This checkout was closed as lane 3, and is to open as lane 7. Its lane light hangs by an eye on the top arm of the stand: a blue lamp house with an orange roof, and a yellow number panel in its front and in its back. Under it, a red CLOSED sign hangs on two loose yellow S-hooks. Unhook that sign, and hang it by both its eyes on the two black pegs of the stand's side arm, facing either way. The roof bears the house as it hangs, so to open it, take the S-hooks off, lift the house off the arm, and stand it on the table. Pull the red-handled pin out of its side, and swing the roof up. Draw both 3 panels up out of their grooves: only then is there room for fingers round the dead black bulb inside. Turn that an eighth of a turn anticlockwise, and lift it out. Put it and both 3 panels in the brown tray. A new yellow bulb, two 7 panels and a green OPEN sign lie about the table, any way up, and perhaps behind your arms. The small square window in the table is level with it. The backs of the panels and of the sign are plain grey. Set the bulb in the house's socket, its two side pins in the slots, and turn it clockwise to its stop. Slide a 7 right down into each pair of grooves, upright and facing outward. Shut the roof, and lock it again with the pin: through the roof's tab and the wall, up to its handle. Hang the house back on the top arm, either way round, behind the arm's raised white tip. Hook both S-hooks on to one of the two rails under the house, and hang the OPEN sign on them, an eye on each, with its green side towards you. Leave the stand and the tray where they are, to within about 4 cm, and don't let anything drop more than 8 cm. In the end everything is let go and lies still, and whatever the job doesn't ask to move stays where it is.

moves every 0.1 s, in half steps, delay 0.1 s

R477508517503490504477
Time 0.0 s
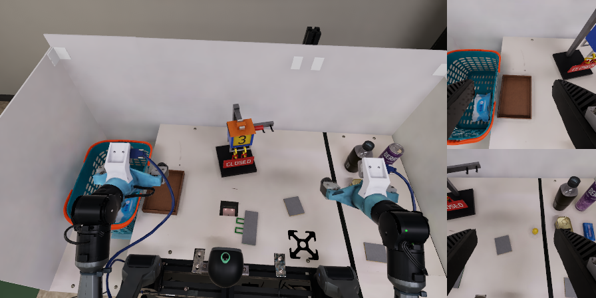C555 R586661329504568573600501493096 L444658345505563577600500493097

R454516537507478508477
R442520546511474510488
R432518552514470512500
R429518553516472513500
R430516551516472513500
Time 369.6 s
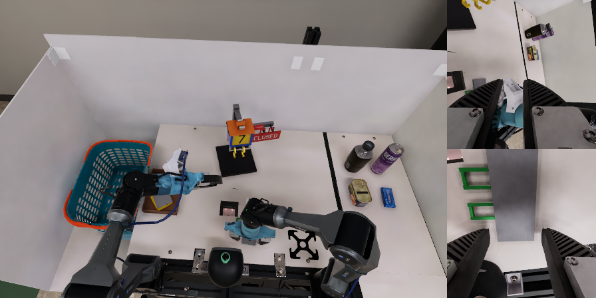C555 R524736311502600499598498481064 L498676341585546528552418477022

R501520503
R501518503
R499516502
R499512502
R501512503
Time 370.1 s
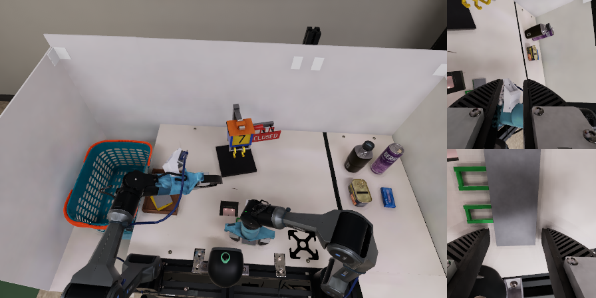C555 R524738311502600499598498481064 L498676341585546528552418477022

R499510502501500503460
R501510503501500503460
R504512500500500500460
R504512500500500500460
R503510499500500500460
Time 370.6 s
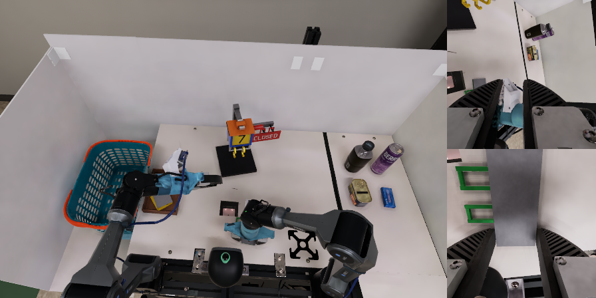C555 R523738312501600499598499481049 L498676341585546528552418477022

R503510499
R504510500
R503510499
R503510499
R504510500
R504510500
R503510499
R503510499
R504510500
R504510500
R503510499
R503510499
R504510500
R504510500
R504488500 L522516484494508499500
R504464502499498502490 L543532470489516499500
R504458502 L543534470489518499500
R501444514503484508490 L526520484494510499500
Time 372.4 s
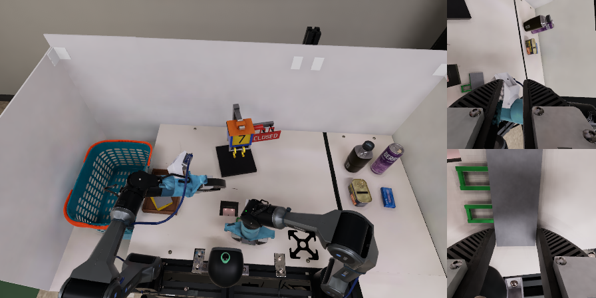C555 R524737312502600499598498482049 L501679337586546520550416478022

R499436524505474512490 L511506497
R498432533510462516490 L504500500
R499430536510456519490
R501430537512454520490
R502430535513454518490
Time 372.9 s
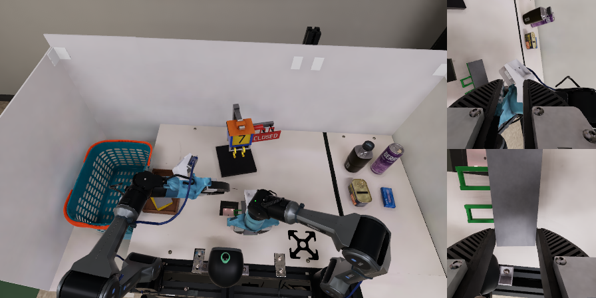C555 R524726317494600503600506504049 L503681336587546517549416478022

R505428534516454517490
R506428535518454516490
R508428531519454515490
R509430530520456513490
R505446521517468511490
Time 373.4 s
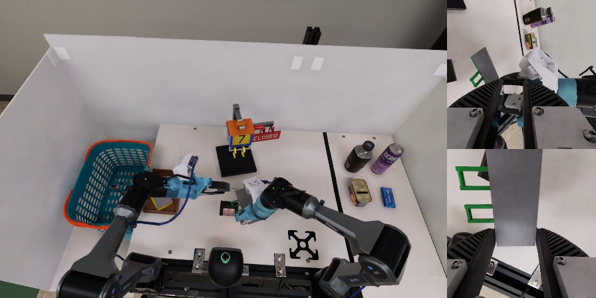C555 R527714324483598508592513537049 L504681337587546518549416478022

R503452515517468511490
R502454513516466513490
R502462510514472512490
R503464508515474510490
R501466507515476510490
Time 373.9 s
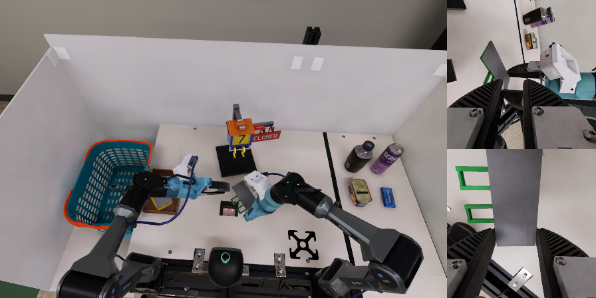C555 R528707328475596513580513558049 L504681337587546518549416478022

R502468505515476510490
R502472505511480508490
R498476504515474510490
R497478501519466515490
R496478500525458518490
